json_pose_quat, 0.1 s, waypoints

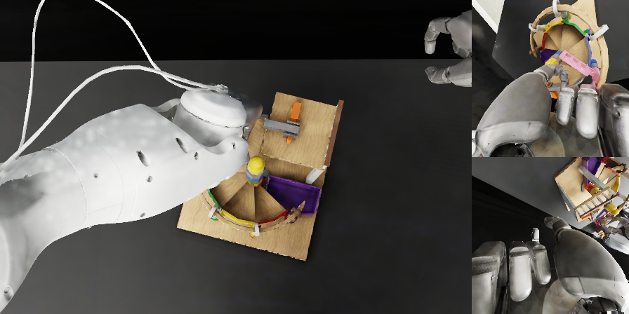R 583 -268 250, 2 26 -97, -100 6 0, 24, tips -48 -78 195, -44 -108 195, -26 -77 96, -8 -80 90, 10 -86 79. L 433 28 226, -34 -1 -94, 94 3 -34, 0, tips -40 92 185, -40 97 186, -25 79 99, -6 81 93, 14 87 84. Camera 260 33 1030, 20 0 -98, 2 -100 0
{"right": {"position": [0.583, -0.268, 0.250], "rotation": [0.097, -0.679, 0.722, 0.089], "gripper": 0.024, "thumb": [-0.048, -0.078, 0.195], "index": [-0.044, -0.108, 0.195], "middle": [-0.026, -0.077, 0.096], "ring": [-0.008, -0.080, 0.090], "little": [0.010, -0.086, 0.079]}, "left": {"position": [0.433, 0.028, 0.226], "rotation": [0.122, -0.685, -0.708, 0.125], "gripper": 0.000, "thumb": [-0.040, 0.092, 0.185], "index": [-0.040, 0.097, 0.186], "middle": [-0.025, 0.079, 0.099], "ring": [-0.006, 0.081, 0.093], "little": [0.014, 0.087, 0.084]}}

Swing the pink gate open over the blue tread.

{"right": {"rotation": [0.095, -0.680, 0.721, 0.090], "gripper": 0.026}, "left": {"position": [0.430, 0.035, 0.222], "rotation": [0.120, -0.687, -0.706, 0.125], "index": [-0.040, 0.096, 0.186]}}
